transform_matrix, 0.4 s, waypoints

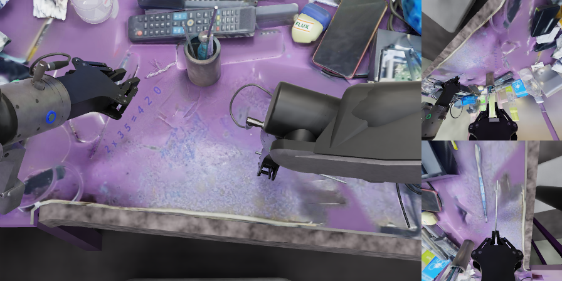R 376 -87 62, 12 7 -99, -94 32 -9, 3. L 432 113 221, 51 -44 -74, 66 75 1, 15. Camera 151 9 851, 30 -1 -95, -1 -100 1
right matrix: -0.308 -0.943 0.122 0.376 -0.945 0.318 0.069 -0.087 -0.104 -0.094 -0.990 0.062; gripper: 0.003
left matrix: -0.549 0.659 0.514 0.432 0.490 0.752 -0.441 0.113 -0.678 0.010 -0.735 0.221; gripper: 0.015

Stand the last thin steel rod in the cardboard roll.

right matrix: -0.342 -0.918 0.201 0.380 -0.922 0.369 0.118 -0.079 -0.183 -0.145 -0.972 0.083; gripper: 0.000
left matrix: -0.550 0.671 0.498 0.434 0.511 0.742 -0.435 0.120 -0.661 0.015 -0.750 0.230; gripper: 0.014
